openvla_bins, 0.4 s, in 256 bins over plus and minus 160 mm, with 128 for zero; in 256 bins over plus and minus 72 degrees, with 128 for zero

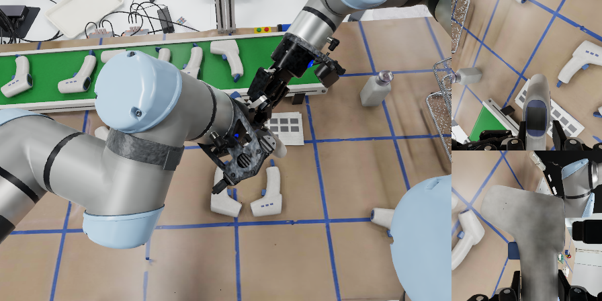R 53 -72 604, -56 79 25, -45 -4 -89, 39. L 56 -34 541, 46 7 89, -68 66 30, 30. Camera 815, -5 -40 -91

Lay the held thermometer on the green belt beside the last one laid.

128 128 129 108 98 144 0 102 111 154 144 162 110 168
